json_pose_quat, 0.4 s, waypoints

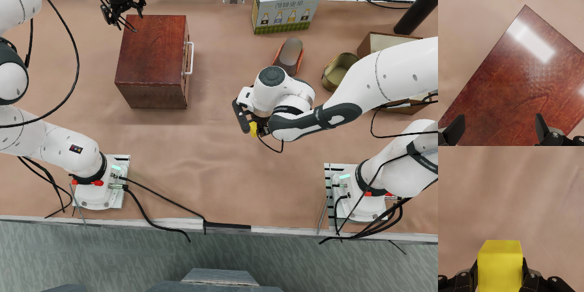R 181 -104 122, 1 -1 -100, 93 38 1, 51. L 488 382 331, 0 0 -100, 63 -77 0, 88. Camera -248 27 1080, 34 2 -94, 4 -100 0
{"right": {"position": [0.181, -0.104, 0.122], "rotation": [0.006, 0.558, 0.830, 0.000], "gripper": 0.051}, "left": {"position": [0.488, 0.382, 0.331], "rotation": [0.000, 0.942, 0.337, -0.001], "gripper": 0.088}}

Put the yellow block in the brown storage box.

{"right": {"position": [0.246, -0.256, 0.188], "rotation": [0.000, 0.609, 0.793, 0.000], "gripper": 0.011}}
